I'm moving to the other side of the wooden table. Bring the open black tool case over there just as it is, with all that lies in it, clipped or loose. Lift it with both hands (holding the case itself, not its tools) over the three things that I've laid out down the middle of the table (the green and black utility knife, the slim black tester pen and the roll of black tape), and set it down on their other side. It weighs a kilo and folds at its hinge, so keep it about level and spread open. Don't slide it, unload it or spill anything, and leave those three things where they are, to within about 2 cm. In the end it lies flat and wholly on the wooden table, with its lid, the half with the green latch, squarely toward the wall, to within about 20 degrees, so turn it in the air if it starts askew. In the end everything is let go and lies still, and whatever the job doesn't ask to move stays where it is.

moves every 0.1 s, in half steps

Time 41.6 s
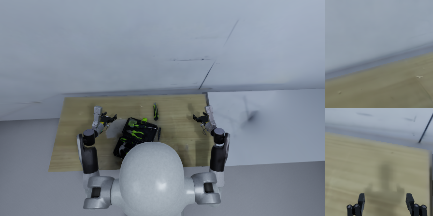C566 R573765359475558577595502530070e582754234 L413763357520558579597501475069e408751233

R477500490498492498468 L505500494494504499471
R456500478498484496468 L511502489486506501471
R438502470496478496478 L513502487482510502479
R435506468494476495494 L517500485480512500495
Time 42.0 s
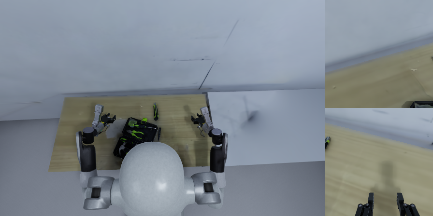C566 R563765355467560573592501540039e584753233 L415764355523566572596498471041e403749235

R433504466495476493500 L513502485480510500500
R454504476496484496500 L509500491488508501500
R454504476496482496500 L509504491486508501500
R442506471496478496500 L513508485480510500500
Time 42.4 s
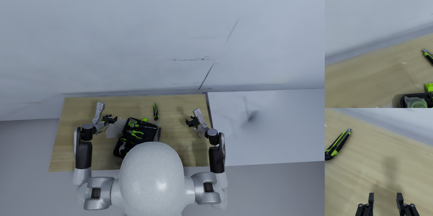C566 R552766350459563566585499553039e588751232 L419763353529572563593493465041e394742238

R433506466497476494500 L504514480475510506500e386388520
R452504476496484496500 L500512482481508506500e424416519
R452504476496482496500 L497510486483508507500
R442506473496478496500 L509512485480510502500
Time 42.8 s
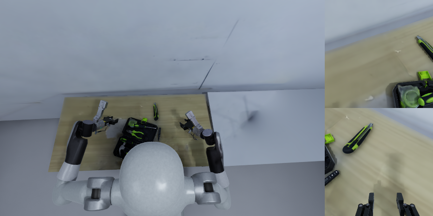C566 R543767345454566560578498562039e590749233 L420765350531579553592490461041e380728241

R433506468496476496500 L507510487478510504500e458426538
R454502478498484496500 L499506492486506505500
R454504478498482496500 L499506494488508503500
R442506473496478496500 L509512487482510500500
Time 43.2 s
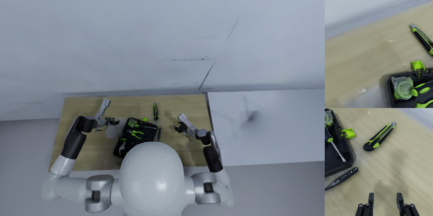C566 R530769338447569550567498574039e593748236 L423768346534586538588485456041e374716248

R432506470496476496500 L507510487480510502500e480436542
R454504480498484496500 L501504494488506503500
R454504480498482496500 L500504498492504503500
R444508473498478496500 L507510491490504501500
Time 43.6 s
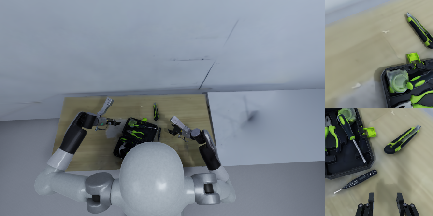C566 R521770334443571542558498582039e595747241 L424770345534589529587482454041e372709254

R434510470496476496500 L509512487490506501500
R456506478498484496500 L505508492494504501500
R456506480498482496500 L505510492
R444510473496478496500e500494546 L507512491
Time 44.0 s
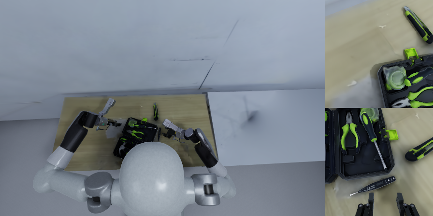C566 R508772327439574530544499590039e594747248 L426772343534591524586480452041e372706256

R434512470496476496500 L511516485e494482497
R455506482498484496500 L507512491e494476499
R453508482498488498500 L501510490
R444512477500488498500 L507512491
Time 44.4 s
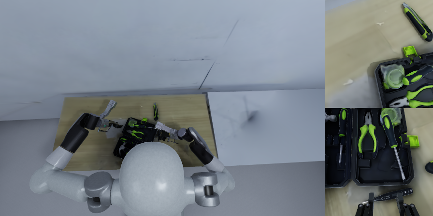C566 R498775323438576522533500594039e592747255 L427774341534591524586480452041e371704256

R433514468498488498500 L511518487
R452508480498492498500 L507514489
R452506480 L507512489e498488502
R450510479 L507514491e496486502
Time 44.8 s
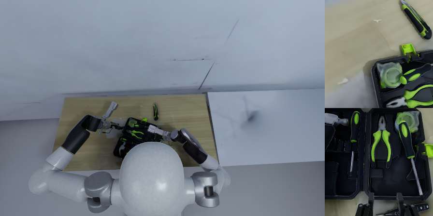C566 R489777319439577519529500596039e588749258 L429777339535591524586480452041e371704255

R446510473 L505512492
R458510478 L505510494
R467510483 L505508492
R473508486 L505510492
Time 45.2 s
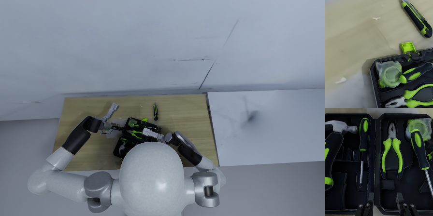C566 R480779314438577519529500596039e581753258 L430779338534591524586480452041e370703255

R477506488 L503508494
R481506490 L503506494e498488504
R485504493 L504504496e498486504
R487504493 L500502498
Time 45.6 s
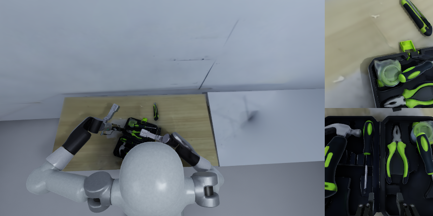C566 R477780313438577519529500596038e578754257 L430780337535591524586480452041e370702256

R487504493e483510488
R487506493e483510486 L500504496
R487504493 L502504498
R494502497 L500504498
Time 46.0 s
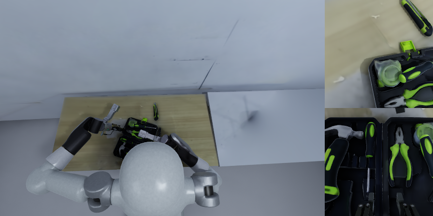C566 R475781312438577518529500596038e576755256 L430780337534591524586480452041e370702256

hold
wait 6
R507516493 L504520498
R511530487 L506536497
R515534485 L507540495498502498500
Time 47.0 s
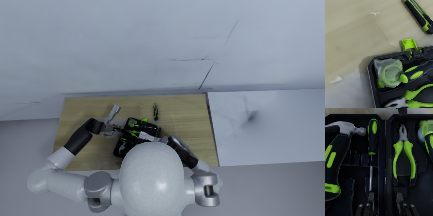C566 R475783310438576518528500596038e577755253 L431784337535591524586480452041e371703256

R513526491 L504530496
R508522497 L500524498
R506520501 L500520500
R504518502e494504479 L500518500
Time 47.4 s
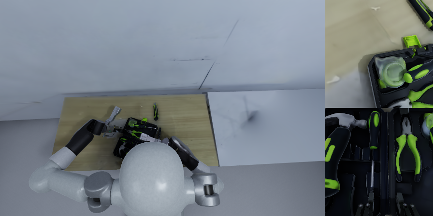C566 R476788309438577518528500596038e578756250 L432790337536590523585479452041e371704257

R504516504e494504481 L502516500
R498510498 L500512498
R500510500 L500510500
R502512502 L500512500
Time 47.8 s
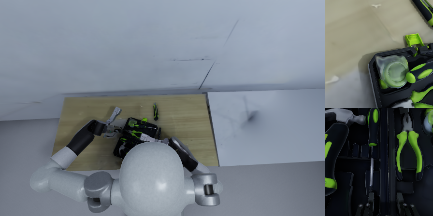C566 R476791309438577518528500596038e577756248 L432792337536590523585479452041e372705257

R502512502 L500512500
R502506502502502500461 L500506498498500500460e501494508
R502502502500502500461 L500502500500500500460e499492506
R502502498498500500474 L498498504502500502472
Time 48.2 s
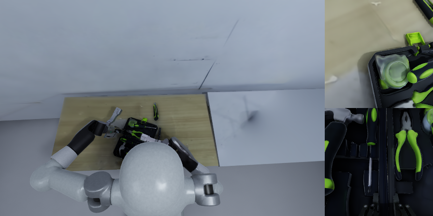C566 R476792309438576519529499596024e576756247 L432794336536591523585479452009e372705258

R502502498500500500476 L498498502500500502492
R502502498500500500476 L498498502500500500492
R502500500500500500476 L498498502500500500492
hold
